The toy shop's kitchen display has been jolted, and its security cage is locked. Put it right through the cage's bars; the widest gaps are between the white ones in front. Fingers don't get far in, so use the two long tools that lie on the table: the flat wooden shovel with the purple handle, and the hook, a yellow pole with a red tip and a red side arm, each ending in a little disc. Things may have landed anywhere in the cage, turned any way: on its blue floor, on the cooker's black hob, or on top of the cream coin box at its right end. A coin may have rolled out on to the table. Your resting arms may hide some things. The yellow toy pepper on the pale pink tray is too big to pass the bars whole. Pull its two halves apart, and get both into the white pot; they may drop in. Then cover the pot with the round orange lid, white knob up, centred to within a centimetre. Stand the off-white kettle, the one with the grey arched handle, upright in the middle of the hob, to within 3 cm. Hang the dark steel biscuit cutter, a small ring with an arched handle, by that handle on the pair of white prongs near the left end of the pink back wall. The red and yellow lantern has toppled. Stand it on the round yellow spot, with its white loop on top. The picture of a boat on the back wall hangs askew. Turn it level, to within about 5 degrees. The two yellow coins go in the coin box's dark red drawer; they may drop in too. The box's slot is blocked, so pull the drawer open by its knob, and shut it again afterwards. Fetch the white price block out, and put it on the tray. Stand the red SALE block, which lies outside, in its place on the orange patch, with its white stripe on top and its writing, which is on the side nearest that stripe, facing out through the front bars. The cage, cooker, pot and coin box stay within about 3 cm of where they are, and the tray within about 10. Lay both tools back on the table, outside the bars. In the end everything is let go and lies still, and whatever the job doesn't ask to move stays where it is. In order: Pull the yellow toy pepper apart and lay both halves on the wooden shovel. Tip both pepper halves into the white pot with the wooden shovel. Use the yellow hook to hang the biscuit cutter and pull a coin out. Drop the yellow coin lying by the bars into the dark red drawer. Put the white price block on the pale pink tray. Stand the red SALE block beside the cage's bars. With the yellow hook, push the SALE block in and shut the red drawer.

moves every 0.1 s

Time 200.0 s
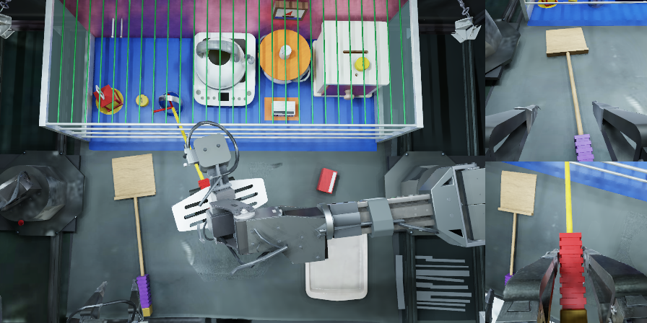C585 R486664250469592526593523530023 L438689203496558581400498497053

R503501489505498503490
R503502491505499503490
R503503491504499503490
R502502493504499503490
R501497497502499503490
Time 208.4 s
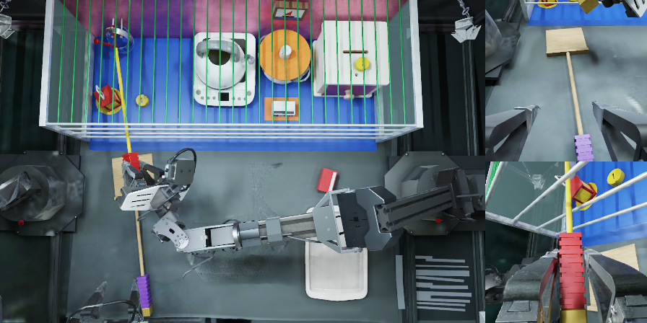C585 R442686267441537572561578510023 L438689203496558581400498497053

R501499507
R501498507
R501498507
R501499506
R501498503
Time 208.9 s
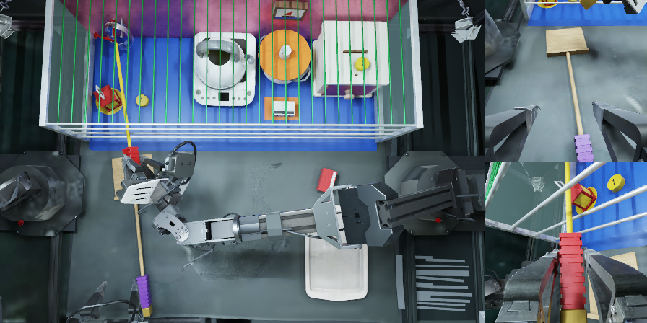C585 R442686270441537572561578510023 L438689203496558581400498497053

hold
R501498498
hold
R501498498
R501498499
R501498498
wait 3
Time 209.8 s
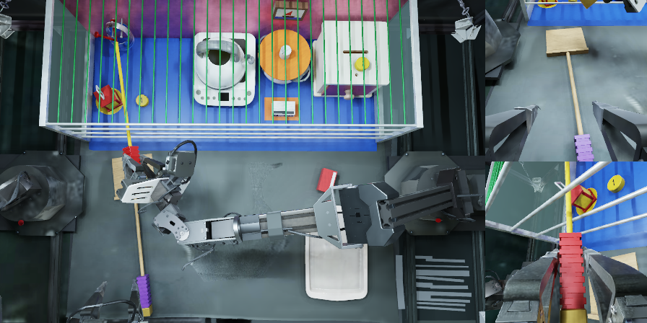C585 R442685270441537572561579509023 L438689203496558581400498497053

hold
hold
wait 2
R500500499498500500490
R501497499496500500490
R500495500495500500490
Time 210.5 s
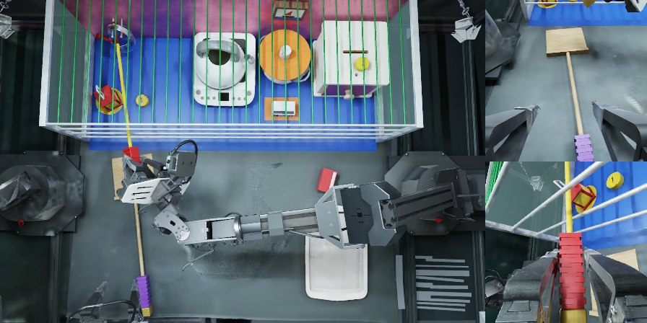C585 R442685269441539570560579507023 L438689203496558581400498497053

R499494502496500500490
R499495502496500500490
R499495504496501500490
R498494504496501500490
R498494503496500500490
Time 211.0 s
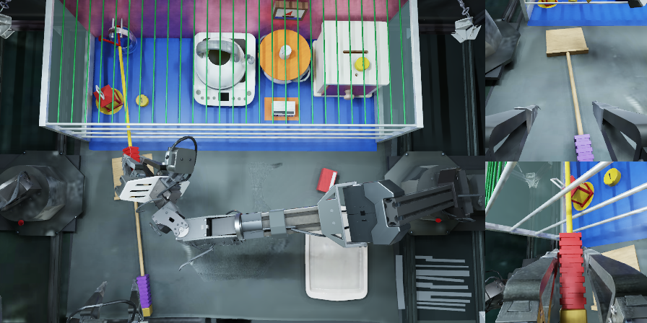C585 R442684270441544568562579502023 L438689203496558581400498497053

R498494503496500500490
R498495504496500500490
R498497503
R499498502
R499499501
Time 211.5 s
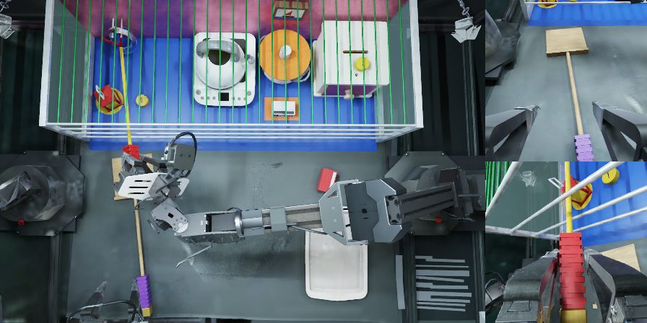C585 R442683270442547566562578499023 L438689203496558581400498497053

hold
hold
hold
hold
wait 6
R499498490
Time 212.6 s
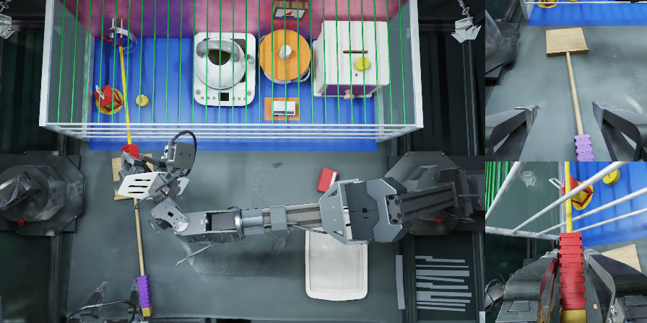C585 R442683271442547566562579499023 L438689203496558581400498497053

R499496481499499500490
R499496476
R499499471499498499490
R500498469499497498490
R501499470499497498490
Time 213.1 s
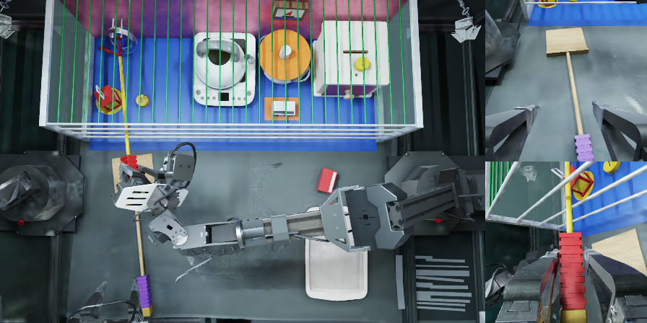C585 R443681263441548565562579497023 L438689203496558581400498497053

R512501469502494492490
R522503466505491486490
R519501472504492488490
R522500471505492487490
R527500470506491484490
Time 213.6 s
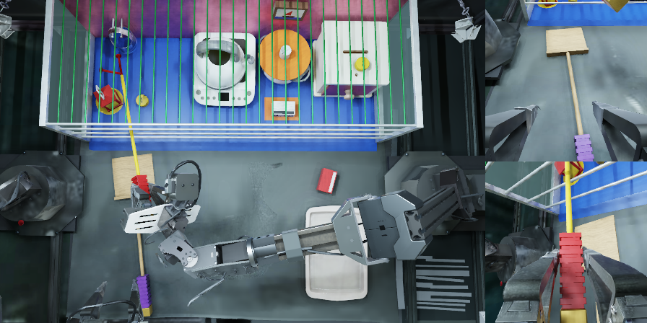C585 R450681253443554562574567508023 L438689203496558581400498497053

R522500477505493487490
R523502475505493487490
R525504475506493486490
R525504478506494487490
R522503478505494489490
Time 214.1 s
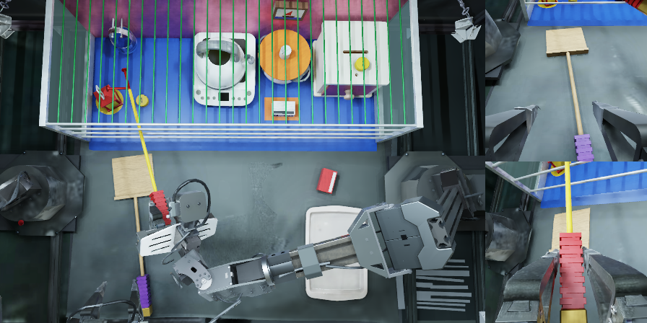C585 R459680245448560561583551520023 L438689203496558581400498497053

R519504481505495490490
R517504485505496491490
R514505487504497492490
R512504488503497494490
R511504489503498495490
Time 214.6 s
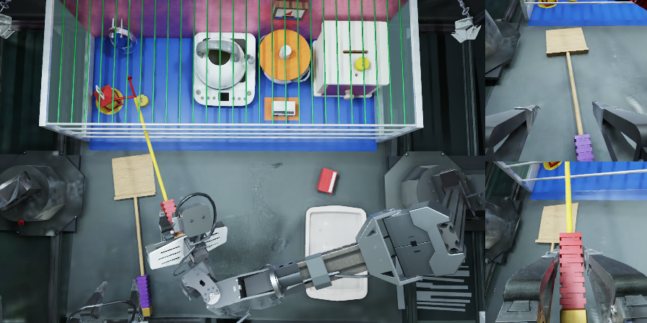C585 R465681241452561563587542526023 L438689203496558581400498497053

R510503489503498495490
R509504491502498495490
R505503495501498497490
R503502499
R503503499
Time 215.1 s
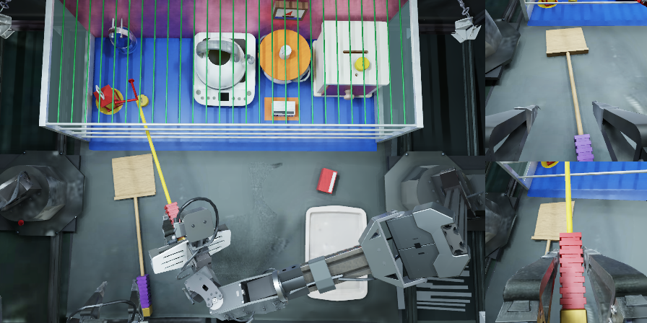C585 R466680240453562563588539528023 L438689203496558581400498497053

R502503500
R502504499
R502504498
R502504498
R502504499
R502505498
R502504498
R502503499
R501502500
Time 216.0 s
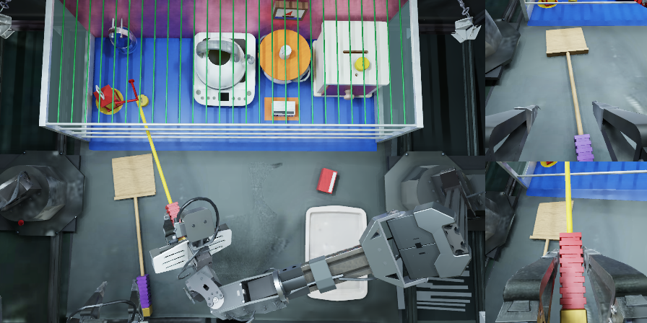C585 R467681240453562563588538528023 L438689203496558581400498497053

R501502499
R501502499
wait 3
R512501491504498495490
R523503480507496489490
R525502477507495488490
R526502470506495490490
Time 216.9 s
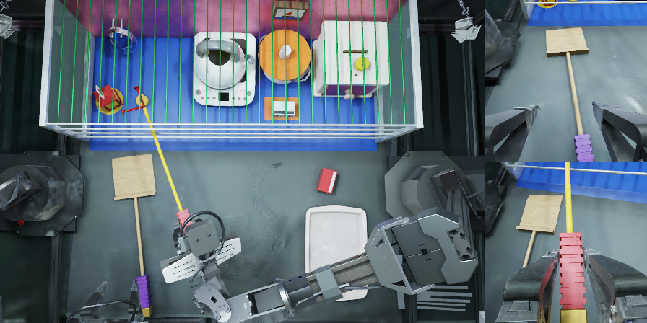C585 R473682235457563565590526534023 L438689203496558581400498497053

R527502469505495491490
R529503468506496491490
R523503474505497493490
R522506473504497494490
R523509471504497494490
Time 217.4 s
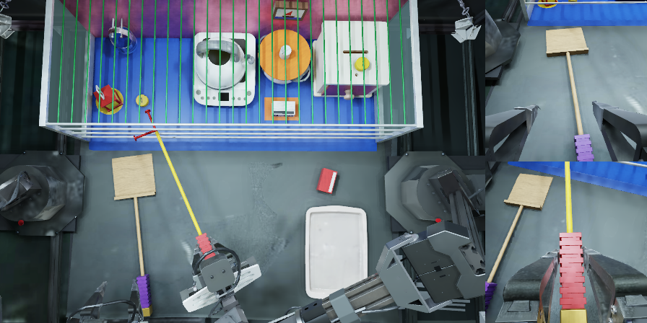C585 R484683223460562567590513541023 L438689203496558581400498497053

R526511468505497494490
R521510473504497495490
R522511472504497495490
R524512472505498494490
R527513468506498494490
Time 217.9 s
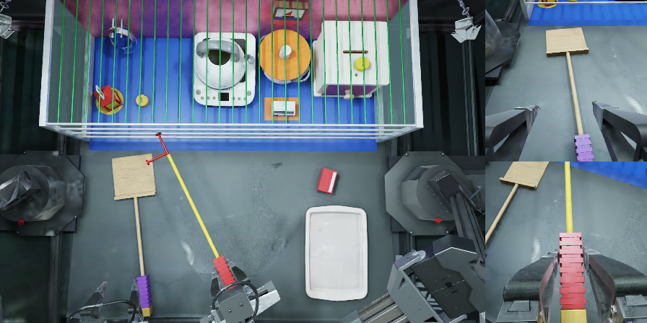C585 R493683211461561569589505545023 L438689203496558581400498497053

R521514473505498494490
R522522485500496495490
R523527497497495496490
R519523503496497497490
R514517507496498498490
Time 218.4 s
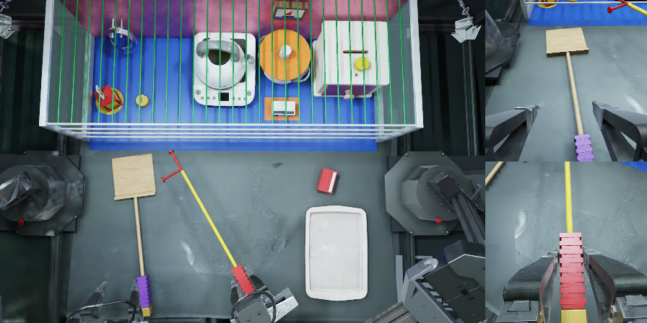C585 R502691207460564566586501551023 L438689203496558581400498497053

R510517508497499499490
R508518510497499498490
R506516509
R504511508
R503509508499501499490
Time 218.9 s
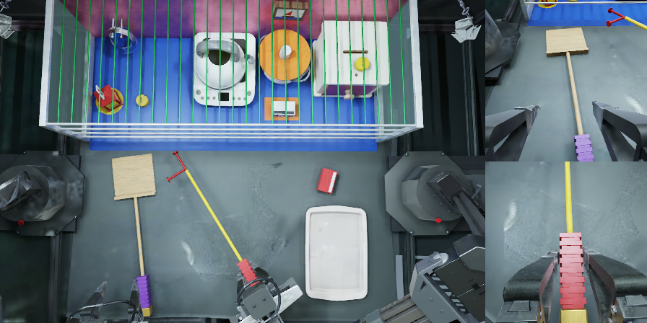C585 R505696209459567562584501554023 L438689203496558581400498497053

R503509507
R503510508498500499490
R504510509
R503510509498501499490
R503509507
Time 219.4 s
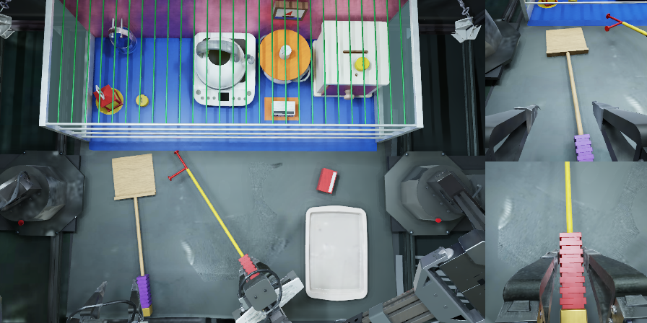C585 R506698211459569559583502555023 L438689203496558581400498497053

R502507505
R502505504500501499490
R502504503
R502503503
R502504503
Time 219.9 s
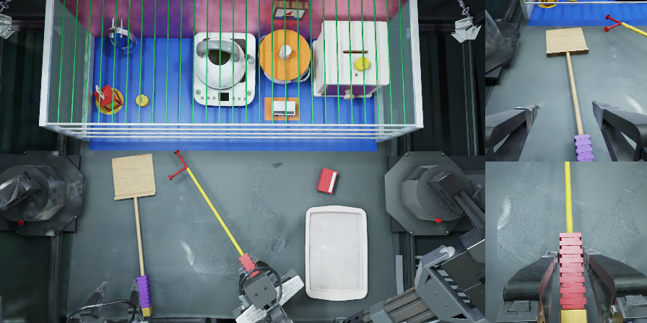C585 R506698211459570559583503555023 L438689203496558581400498497053

R502505503
R502505503
R502505503
R502505503
R501504503
R501504503
R501504503
R501504503
R501504503
R501504501
R501504502
R501504501
R501503501
R501504500
R501503501
R501503501
R501503501
R500503500
R501503501
R500503500
R497511511503502499490
R493519522505503499490
R486521533506502500490
R481520538506501501490
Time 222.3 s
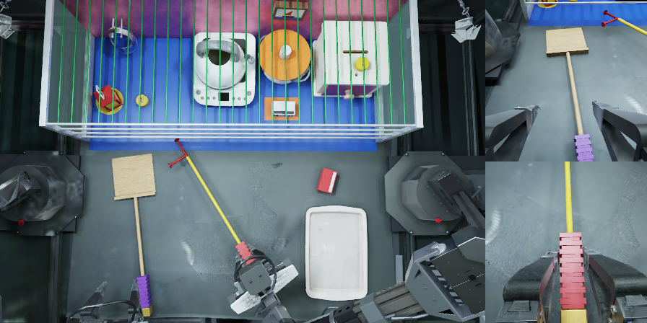C585 R503702219460567563585501553023 L438689203496558581400498497053

R486515527504500500490
R486513525503500500490
R484512527503499500490
R488510521
R485508526
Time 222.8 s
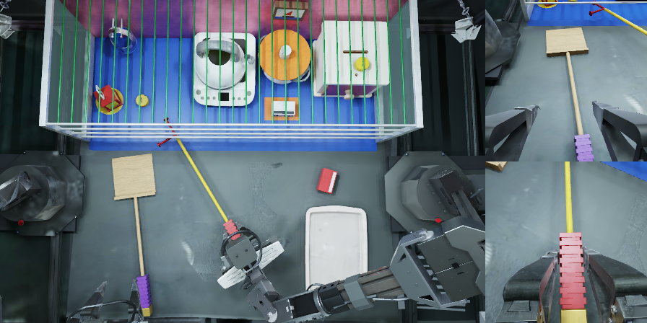C585 R496704230459564565585501553023 L438689203496558581400498497053

R480507528
R484506521501499500490
R481505525
R479505526
R484505519
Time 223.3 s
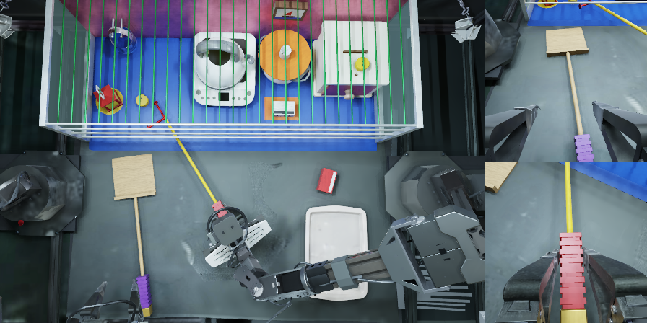C585 R489705242459564565585501553023 L438689203496558581400498497053

R482504524
R479505528
R483504520
R484504523
R483504521
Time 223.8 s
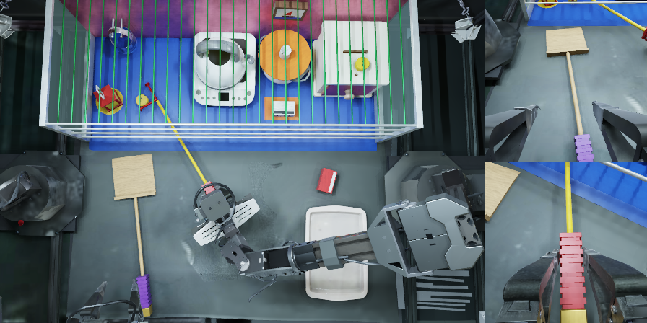C585 R483706252459564565585501552023 L438689203496558581400498497053

R482504519
R487504514
R489503512501500500490
R489504510
R489505509
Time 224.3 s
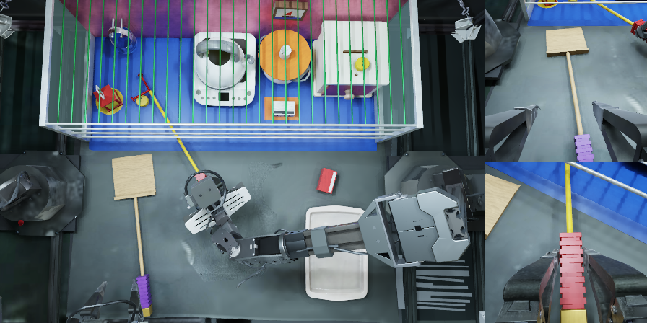C585 R479707258459564565585501552023 L438689203496558581400498497053

R491505509
R492504509
R492504507
R494499504501499501490
R496495501
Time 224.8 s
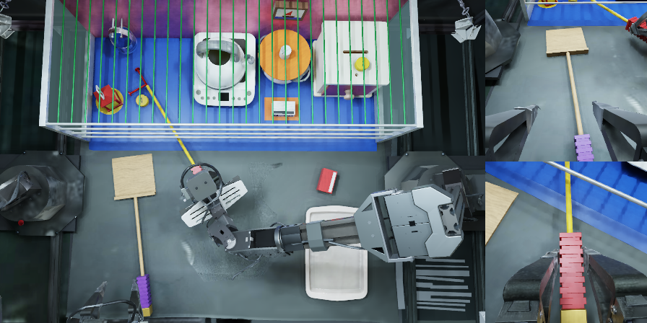C585 R477707262459563566585501552023 L438689203496558581400498497053

R497496500
R497497499
R497496499
R497497499
R497496499
R497497498
R497497499
R497496499
R498497499
R497497499
R497496499
R497497499
R497498499
R497497499
R497497499
R498497499
R497497499
R498497499
R496502497501499500490
R495506496501498499490
R494509495502499498490
R496512496502499497490
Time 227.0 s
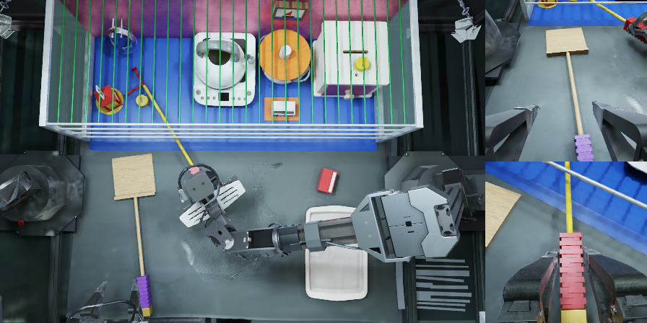C585 R476707262459563566585499553023 L438689203496558581400498497053

R497513495502499497490
R497512494502498498490
R499508496
R500503499501500499490
R501502498
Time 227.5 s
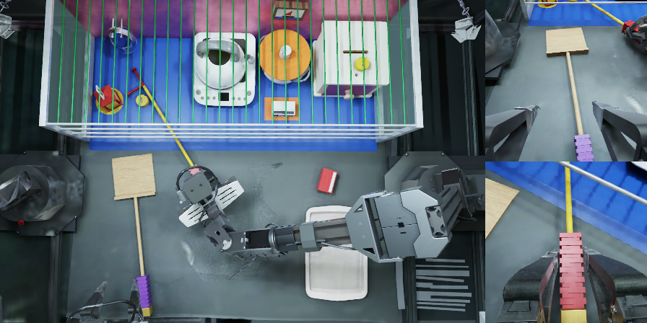C585 R476709262460562568585496553023 L438689203496558581400498497053

R501503498
R500503497
R500504497
R499502497
R499502497
R500503497
R499502497
R499503497
R499503497
R499503497
R499503497
R499503497
R499503497
R500502497
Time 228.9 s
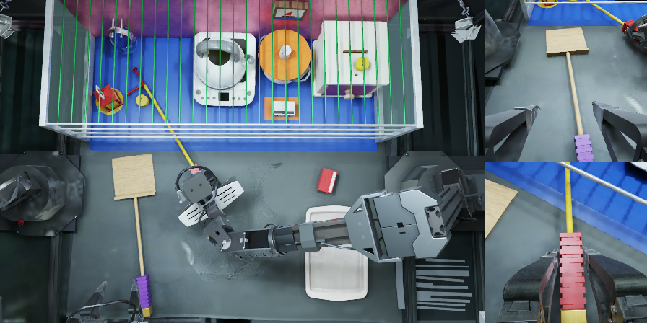C585 R476709262461562568585496553023 L438689203496558581400498497053

R500502498
R500502497
R501503498
R501503498
R501503498
R500503498
R500502498
R500502498
R500502498
R500502498
R500502498
R500502498
R500501498
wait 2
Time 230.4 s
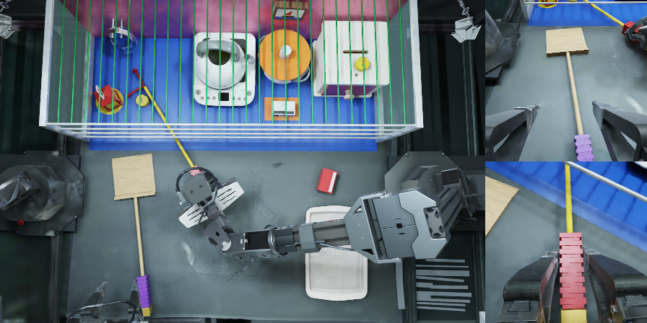C585 R476710261461562568585496553023 L438689203496558581400498497053

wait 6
R503499493
R507499486499499501490
R511498481499498501490
R516498479
R517494477499497500490
R518493477499496500490
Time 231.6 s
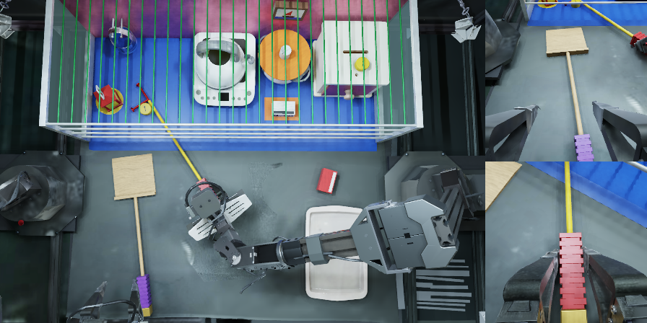C585 R481712253459563566583495556023 L438689203496558581400498497053

R519492477499496501490
R520493478499496501490
R520493478499496501490
R520493478498496501490
R519494478498497501490
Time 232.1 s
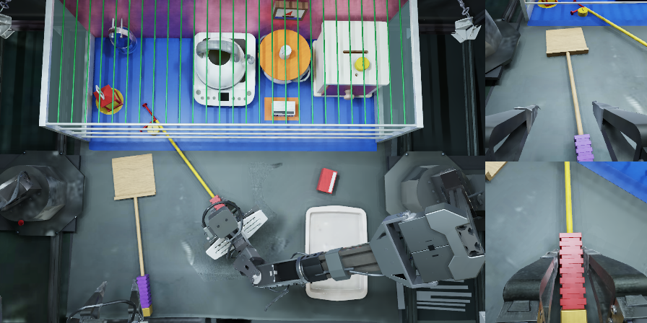C585 R489712243455564562579496561023 L438689203496558581400498497053

R519494479498497500490
R521495480499496500490
R522496480499496500490
R523498482499495500490
R524498483499494500490
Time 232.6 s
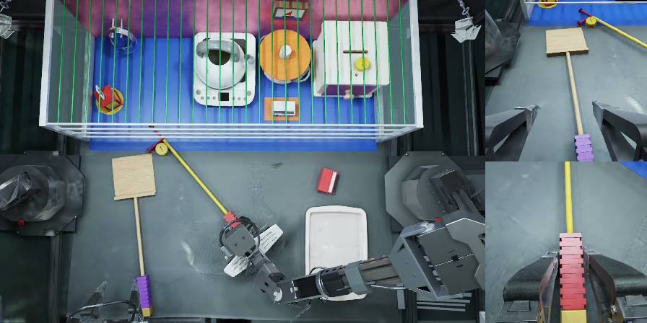C585 R498712233452566558575496566023 L438689203496558581400498497053

R523498485499495500490
R520498487499495500490
R516498489499496500490
R513497492
R511497494499498500490
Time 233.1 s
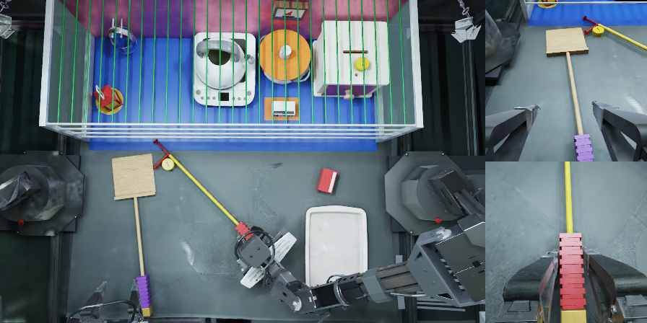C585 R504712227449566554570496571023 L438689203496558581400498497053

R510497495
R510496496
R509497496500499500490
R509497498
R506497502
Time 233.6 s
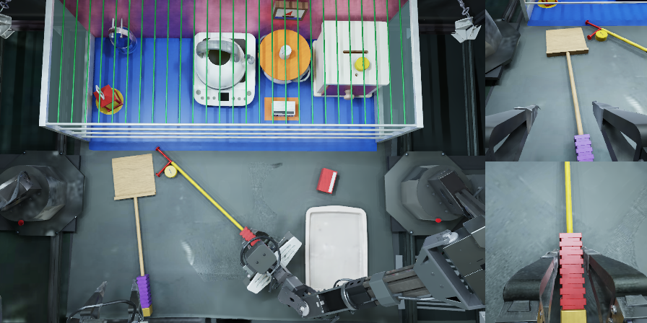C585 R507712224447567553568496573023 L438689203496558581400498497053

R503498505
R502498506
R502498506
R502498506
R502497505
R502497505
R502497505
R502498506
R502498506
R502497505
R502497505
R502497505
R502497505
R502497505
R501499504
